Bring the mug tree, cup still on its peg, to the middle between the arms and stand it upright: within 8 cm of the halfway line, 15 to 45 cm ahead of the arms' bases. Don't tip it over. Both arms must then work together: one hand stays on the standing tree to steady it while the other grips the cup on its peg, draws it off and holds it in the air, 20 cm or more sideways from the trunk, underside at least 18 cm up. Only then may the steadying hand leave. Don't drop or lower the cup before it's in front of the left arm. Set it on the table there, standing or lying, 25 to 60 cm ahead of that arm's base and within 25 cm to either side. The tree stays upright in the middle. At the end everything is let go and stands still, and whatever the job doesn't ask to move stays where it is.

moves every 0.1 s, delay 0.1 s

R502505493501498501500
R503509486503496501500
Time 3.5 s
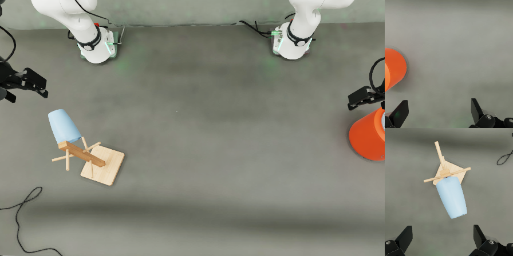C570 R383642326504600497401504489089e365593443 L619654321500600504400500499090e625595436

R506517473505492502500
R508522462506489503500
R509528451508487504500
R510531444510485505500
R510529445509485505500
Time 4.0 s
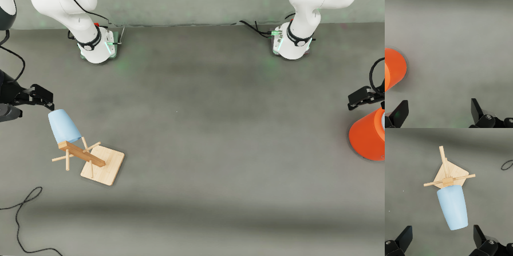C570 R385651315502600504402503478089e366598429 L619654321500600504400500499090e625595436

R510526448508486505500
R508518458506489504500
R506511467505491504500
R503501479503494503500
R500495488501496502500
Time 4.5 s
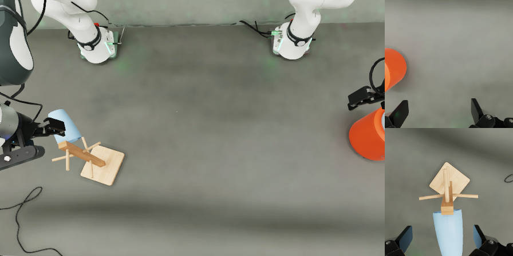C570 R389662301497599513406502466089e370609408 L619654321500600504400500499090e625595436

R499493494
R498492499
R497493501
R497495501
R498497501
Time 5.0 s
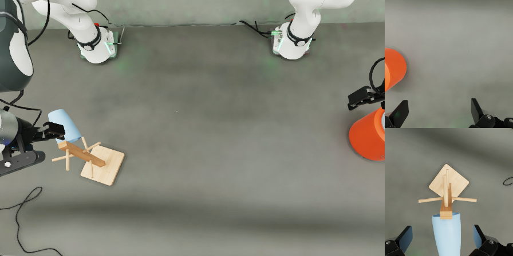C570 R389660299496599513406501465089e371613404 L619654321500600504400500499090e625595436

hold
hold
hold
hold
hold
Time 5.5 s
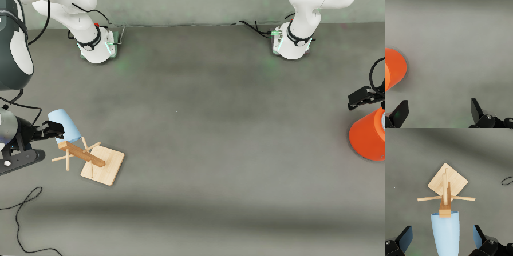C570 R388660299495599513407500464089e371613404 L619654321500600504400500499090e625595436

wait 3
R500508501
R500516501
R500530503
R500542504
R498547508
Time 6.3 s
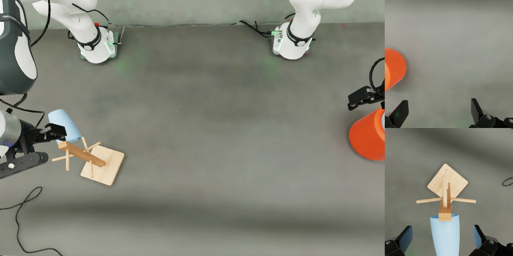C570 R389666298495599513407500463089e371613404 L619654321500600504400500499090e625595436

R497547513
R495538516
R494529517
R493519517
R493514515
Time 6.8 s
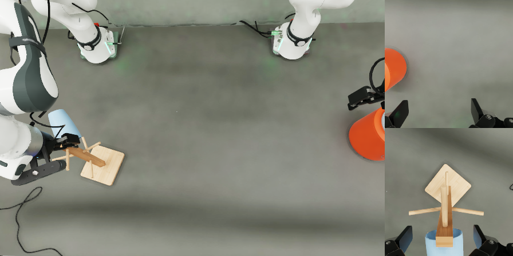C570 R389681299495599514407500463089e371611406 L619654321500600504400500499090e625595436

R494509513
R494506511
R495503510499502499460
R495502509499502499460
R495501508499502499460
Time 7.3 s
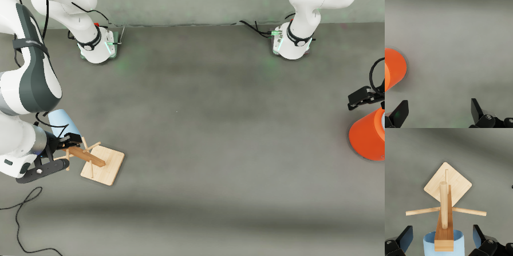C570 R389683300494599514407500463071e370610407 L619654321500600504400500499090e625595436

R496500508499501499460
R496500508499501499460
R497501509499501499460
R498504510500501500466
R499506509501501500473
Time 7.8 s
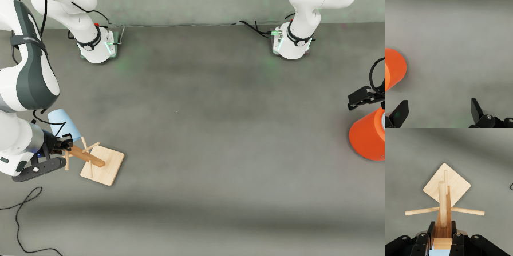C570 R388682300495599512407500463027e370608409 L619654321500600504400500499090e625595436

R500506507502501500473
R500506505502501500473
R501505502
R501505501
R501504501
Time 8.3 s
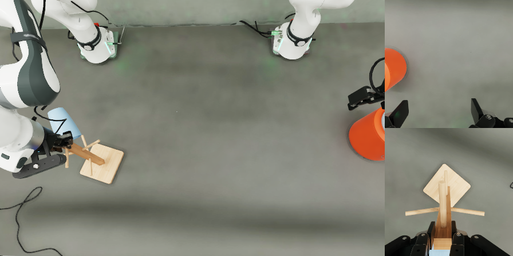C570 R388682302495599512407499463027e369607411 L619654321500600504400500499090e625595436

R501504501
R501501501
R501497501
R501488501
R501480501
R502473500
R503466496
R504468492
R505472490497500499490
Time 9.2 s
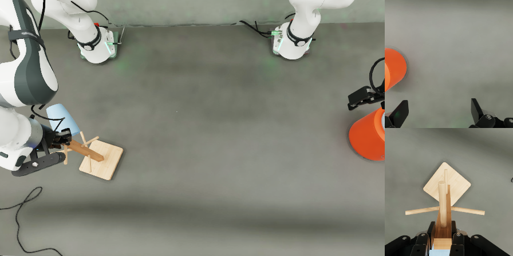C570 R387679304494599516407500464027e369607411 L619654321500600504400500499090e625595436

R505477490497500499490
R505481491
R505482491
R505482491
R505483491
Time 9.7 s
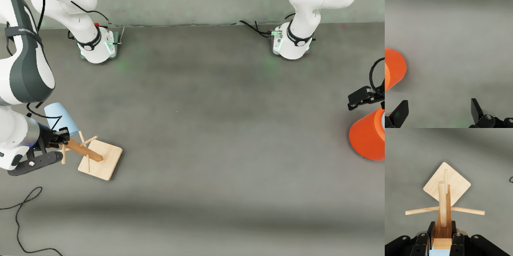C570 R387677304494599515407500464027e369607411 L619654321500600504400500499090e625595436

R505486491
R504492492
R502497494
R501501497
R500502499
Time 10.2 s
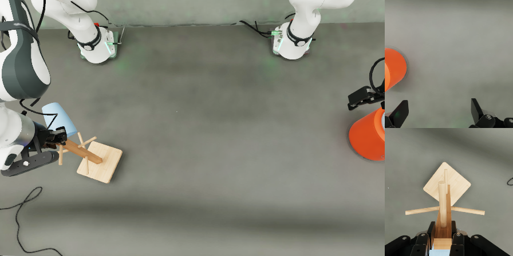C570 R388674302495599513407500464027e370608410 L619654321500600504400500499090e625595436

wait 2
R500498501
R499498501
R499499502
R499499502
R499499502
R499499502
R499499502
R502499504500502500490
R506499506500504500490
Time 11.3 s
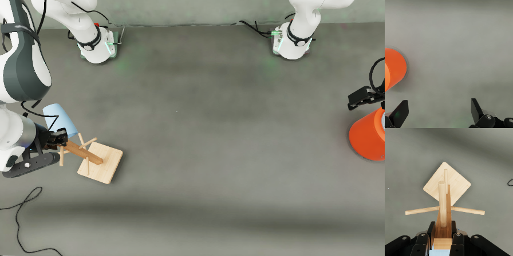C570 R388674301495599513407500464027e370608410 L619654321500600504400500499090e625595436

R513499510500508500490
R519500514500511500490
R525501520500515500490
R529502525500517500490
R535502530500521500490
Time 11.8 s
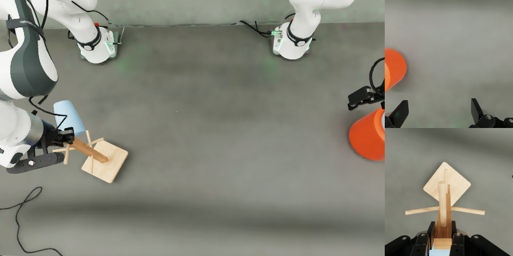C570 R396673305497599514402500479027e371607412 L619654321500600504400500499090e625595436

R539502533500524500490
R542502533499526500490
R543503533499527500490
R544504533499527500490
R543504533499527500490
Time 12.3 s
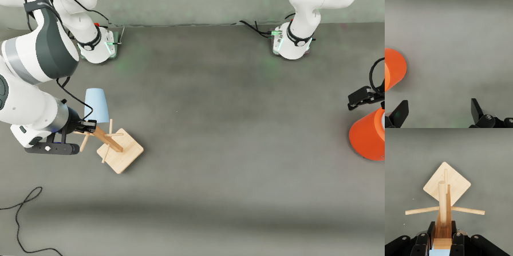C570 R413673316501599516401499513027e374603418 L619654321500600504400500499090e625595437

R543504533499528499490 L494502503498503502500
R544504533499528499490 L488503505496505504500
R544504533499528499490 L478506510493510507500
R544503533498527500490 L469507516490513510500
R544503533498527500490 L461508524488516512500
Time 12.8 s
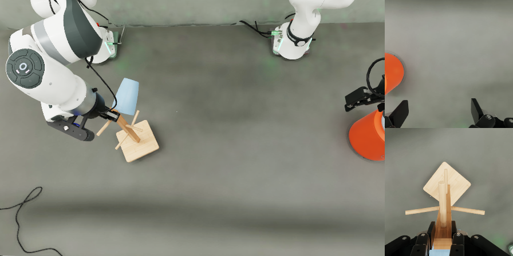C570 R431673327506599515412498548027e376600425 L614656320496600500400496506090e625594440

R544503533498527499490 L457508530486518514500
R544503532499528499490 L456509533485519515500
R543503532499528499490 L456510534484519515500
R543503531499528499490 L456511533484519515500
R544503531498527499490 L456512532484519514500
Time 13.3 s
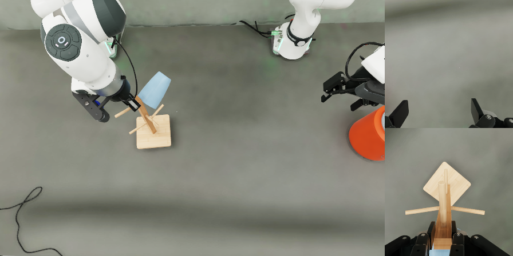C570 R449673339509599512435497576027e378597431 L598660327477596486407482531090e627592455

R544503531498527499490 L457511531484519514500
R544502531498527498490 L457511530484519515500
R544502531498528498490 L458510530484519515500
R544501530498528498490 L459509529484519515500
R544501530498528499490 L459508529484519515500
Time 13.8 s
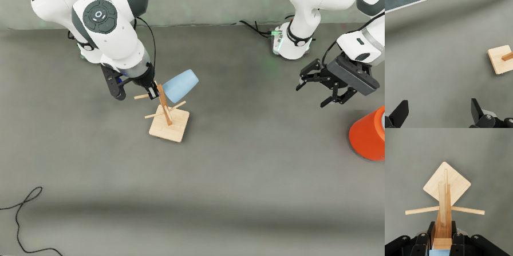C570 R467673351513599508467497594027e380596436 L581665335456587478422475557090e631593467

R544501529498527499490 L458508528484519515500
R539503525498525499490 L458507528484519515500
R534504520497522500490 L459507528485519515500
R526507513496518500490 L459507527485518515500
R520509508496514500490 L459506526485518515500
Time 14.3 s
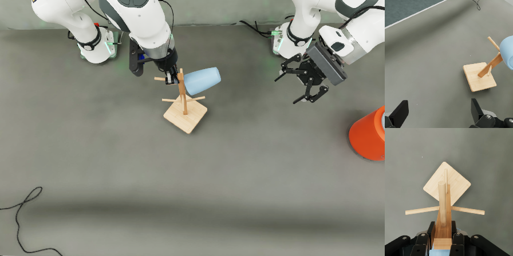C570 R483673362515599505499496600027e382596439 L565670343435573478444475579090e637594470

R514511503496510500490 L459506526484518516500
R510512500496507500490 L459505526484518515500
R506513496496504501490 L459505526484518515500
R504513495496501500490 L459505525485518515500
R504513494496500500490 L459506523485518515500
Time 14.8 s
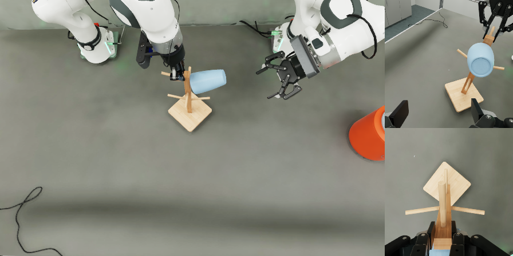C570 R486676365515599503509496600027e383596439 L548673352418555484470483594090e642594466

R504513494497500500490 L459508521485518514500
R503513494497500500490 L462509518487517513500
R503513494497499500490 L465509514488515511500
R503512494496499500490 L472507509491512509500
R503512494496499500490 L476503505492509508500
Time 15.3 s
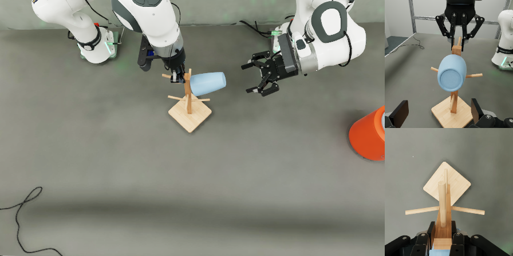C570 R486680365515599503509496599027e384597439 L535677361408540495493496600090e641593460

R503511495496499500490 L484499499495505505500
R503510495496499500490 L489496496496503504500
R503509495496499500490 L493494494498501503500
R503510495496499500490 L494493494498500503500
R503511495496499500490 L495493495
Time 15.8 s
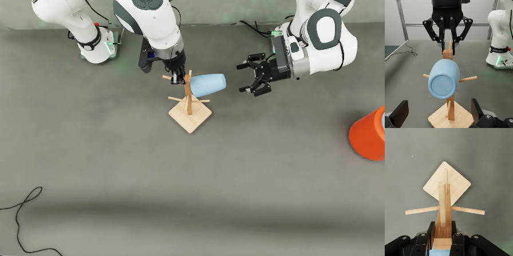C570 R486681365515599503509496599027e384597438 L532678362407537498498499600090e638593456

R502512495496499500490 L495494495
R502512495497499500490 L496496496
R501512495497499500490 L497498497
R501512495497499500490 L498500498
R501512495497499500490
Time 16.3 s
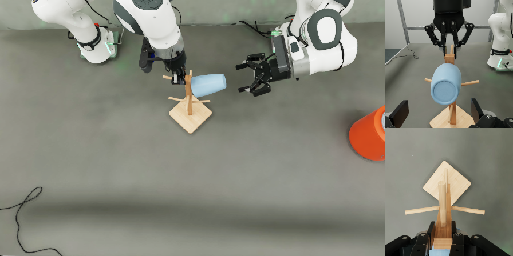C570 R487681364515599502509496600027e384597438 L531677361406535498498500600090e638593456

R501512495497499500490
R500512496
R498511497
R496511497
R496511498
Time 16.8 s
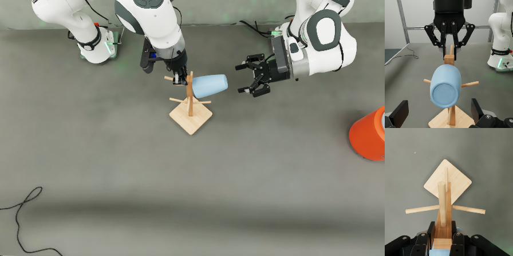C570 R488681364517599500508498600027e384597439 L531677361406535498498500600090e638593455

R496511498
R495511498
R495511498
R495511498
R495511499
R495511499
R495511499 L492503501
R495511499 L483507502500501499500
R495511499 L468514502
R495511499 L457521501500502497500
R495511499 L456523498500501497500
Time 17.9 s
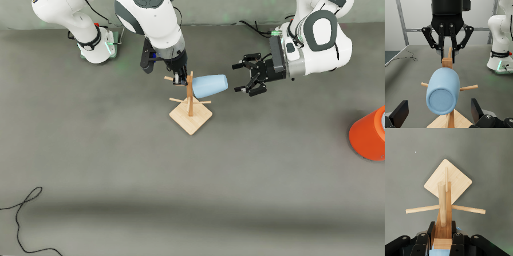C570 R488681364517599500508499600027e384597439 L525678363405533499499500600090e635593453

R495511499 L459524495500501496500
R495511499 L470520494500500496500
R495511499 L479515493499499497500
R495511499 L488509494499499497500
R495511499 L493506495
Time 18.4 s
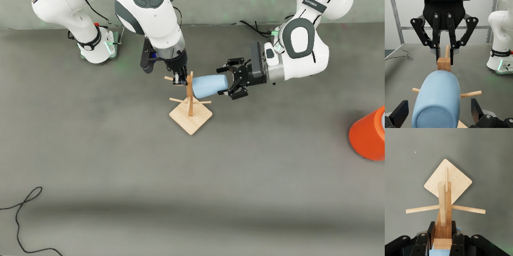C570 R488681364517599500508499600027e384597439 L513684362406534500500499600090e625592447

R495511499 L496503497499499498460
R495511499 L498503497499499498460
R495511499 L498503498500499498460
R495511499 L498504498500499498460
R495511499 L498504498500499498460
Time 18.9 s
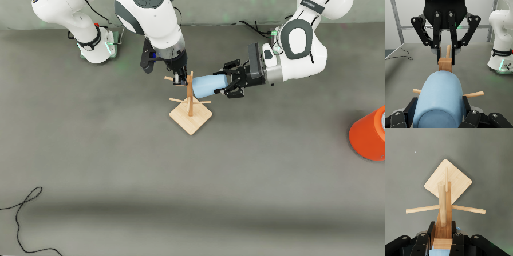C570 R488681364517599500508499600027e384597439 L513684362406535500500500600067e624593447

R495511499 L498504499500499498460
R496511499 L499504499500499498460
R496511499 L499504499
R497511499 L500504499
R497511499 L500504500
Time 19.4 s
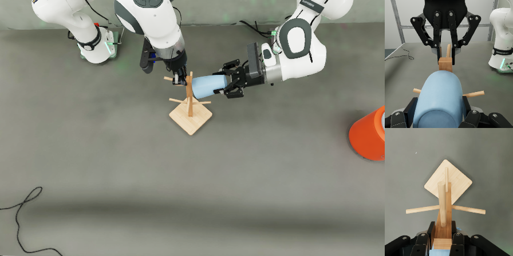C570 R487681363516599500508499600027e384597439 L513684361407536499500501600067e624593447

R497510500 L500504500
R497510500 L505500499
R497510500 L509496499
R497510500 L519489498
R497510500 L528482497
R497510500 L544476497
R497511500 L556470498
R497511500 L570469500501500498490
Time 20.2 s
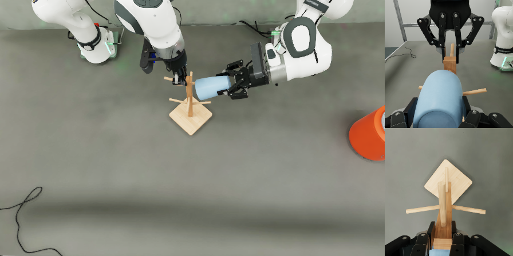C570 R488681363517599499508499600027e384597439 L519681357408538498498502600067e628592450

R497511500 L579470504502501496490
R497511500 L575477508502501489490
R496511501 L568482509503501483490
R496511501 L557488511503501479490
R496510501 L549492511503501476490
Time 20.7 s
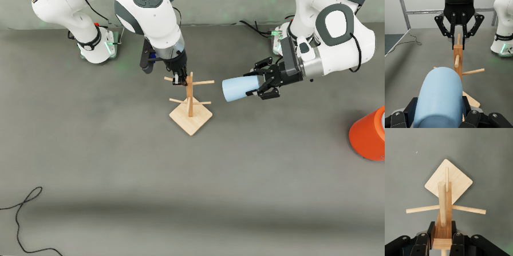C570 R488682363517599499509500600027e384597439 L543674354415553497498502600067e638593459

R496510501 L546494508502501475490
R496510501 L547495504502501474490
R496510501 L549496502503501474490
R496510501 L551497502503500473490
R496510501 L552498501503499472490
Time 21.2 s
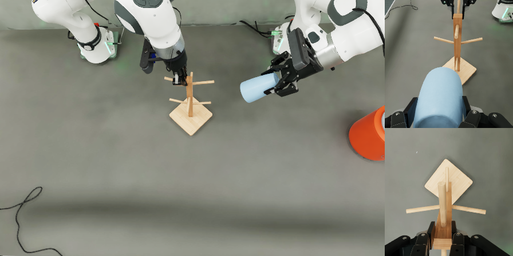C570 R488682363517599499509500600027e384597439 L558672352437578498500503600067e639593465

R496510501 L553498501503499472490
R496510501 L553499500504499471490
R496510501 L555499499504498471490
R496510501 L556501496504498470490
R496510501 L557502494503498469490
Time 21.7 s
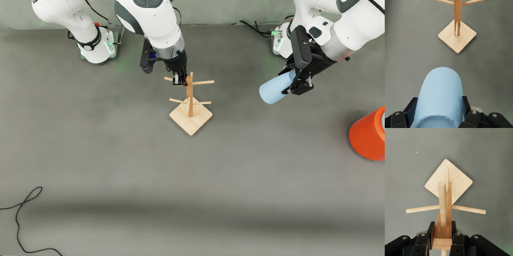C570 R488682363517599499509500600027e384597439 L573671351466594498501503600067e635593466

R496510501 L553502494503497471490
R496510501 L550501494503497474490
R496510501 L544501496503497479490
R496510501 L540500497503497482490
R496510501 L533500500503496487490
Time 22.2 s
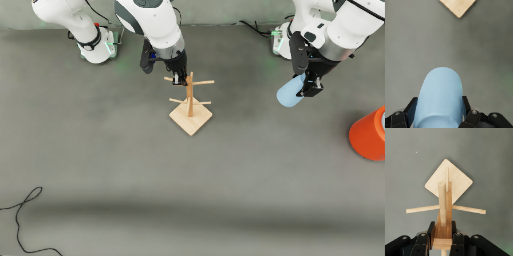C570 R488682363517599499509500600027e384597439 L583672348492600498502502600067e632592463

R496510501 L528499502503496490490
R496510501 L524499503503496492490
R496510501 L524498503502496493490
R496510501 L523498503502496494490
R496510501 L523498503502497494490
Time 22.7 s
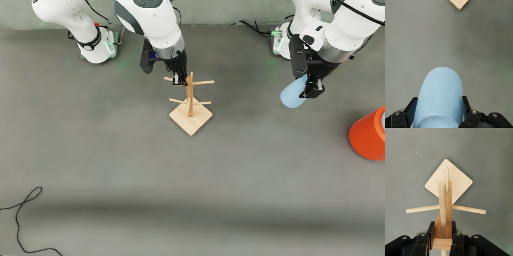C570 R488682363517599499509500600027e384597439 L586672348496600499501501600067e631592462

R496510501 L519498503502497495490
R496510501 L512499502501498497490
R496510501 L505499502
R496510501
R496510501
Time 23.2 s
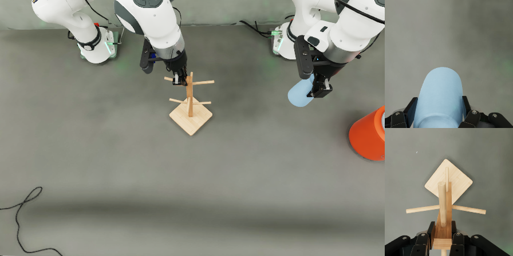C570 R488682363517599499509500600027e384597439 L591671348500600500499500600067e630592462

R496510501
R496510501
R496510501
R496510501
R496510501501500502540 L500511501
R496510501501500502540 L500522501500500499490
R496510501501500502540 L500541501500500498490
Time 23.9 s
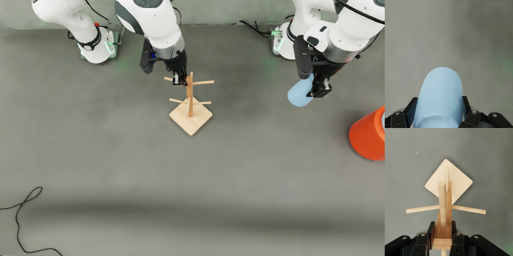C570 R487682363516599499508499600036e384597438 L591672349501600501499499600067e630592461

R498508500501500502540 L499557499499500497490
R501500500500500501539 L499572499499500496490
R502494500500500500526 L499581500500500496490
R502488499500500499512 L499585500500500496490
R502484498 L500586500500500496490
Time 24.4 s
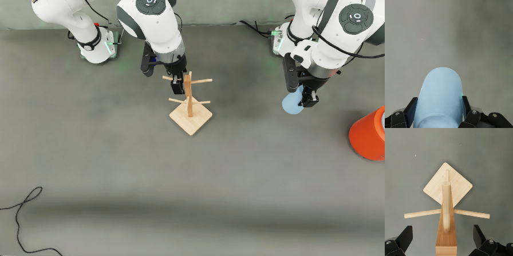C570 R487686363515599500508499600089e384597438 L591695349506600501499499600067e627592456

R501475495 L500585500499500496490
R499468495 L500584500499500496490
R498457493 L501580500499500496490
R498449492 L501576501500500496490
R498447491 L501567500
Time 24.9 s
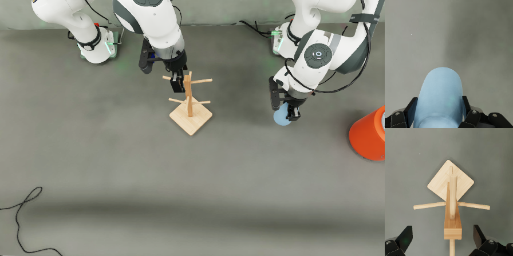C570 R487675360516599499509500600089e384597437 L591725349512599501499499600067e621594443

R498448491 L501560500
R498458492 L501548500
R499468493 L502538500
R500482495 L502527501
R501492497 L502520501
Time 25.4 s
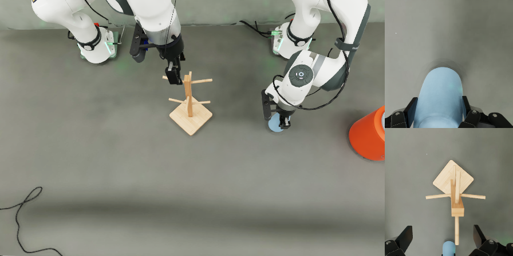C570 R486660357516599498509500600089e384597437 L590742348514599502499498600067e615597431

R502498498 L502514501
L502510501
L502508502
L502506502
L502505502498499501523
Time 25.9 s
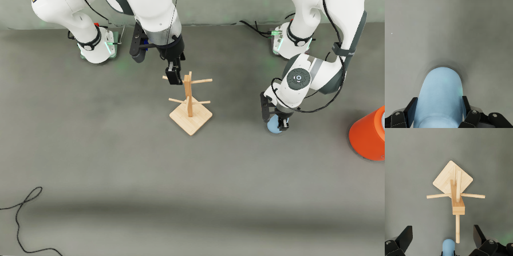C570 R487659357515599500509499600089e385598435 L590745348514599502500498600067e614598428

R500499502 L502505502498499501523
R499499502 L502505502498499501523
L503505503499499500518
R498500501 L502499503
R498500500 L501492502
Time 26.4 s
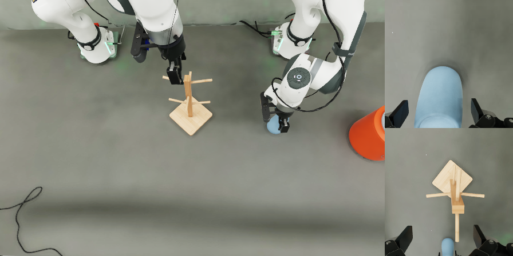C570 R487659357515599500509499600089e386598435 L591746349513599500498500600089e614598428

R498500500 L500478501
R498500501 L500466501
R498500501 L500447501
L500433501
R499500501 L500428502
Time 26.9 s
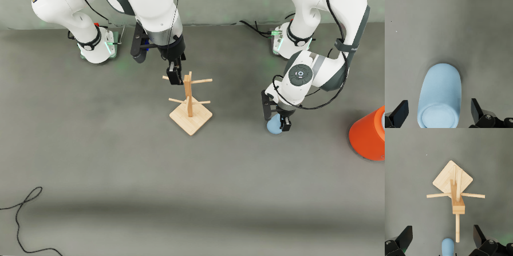C570 R487659357515599500508499600089e386598435 L591738348514599500498500600090e617596434

R499500501 L499430503
R499500501 L498443504
R499500501 L497455505502502503500
L496472505503502503500
L494484505504502503500
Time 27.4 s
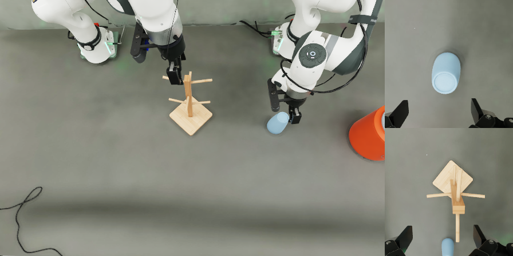C570 R487659357515599500508499600089e385598435 L592718348515599497497503600090e622593445

L494491505504502503500
R499501501 L493494504504502503500
L493494504504502503500
L493494504504502503500
L494494502503502502500
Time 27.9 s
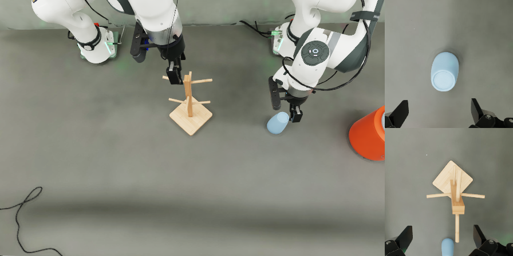C570 R487659357515599500508499600089e385598435 L592718349514599499498501600089e622593447

L496495500
L498497500
L499499500
hold
hold
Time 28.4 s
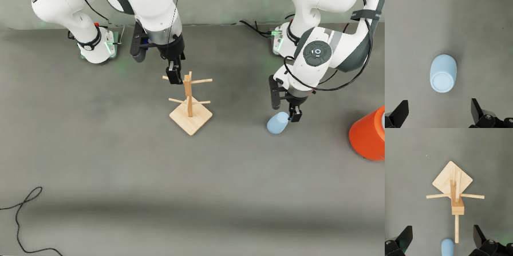C570 R487659357515599500508499600089e385598435 L591716348513599501499499600089e622593447

hold
hold
hold
hold
hold
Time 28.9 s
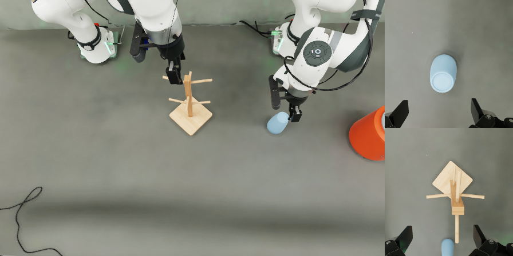C570 R487659357515599500508499600089e385598435 L591716348513599501499499600089e622593447

hold
hold
hold
hold
hold
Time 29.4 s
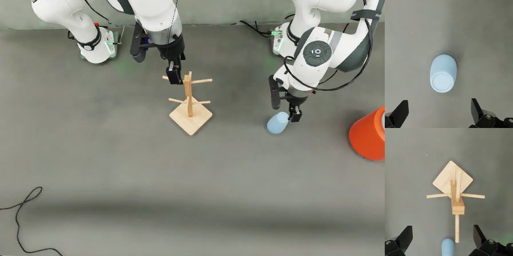C570 R487659357515599500508499600089e385598435 L591716348513599501499499600089e622593447

hold
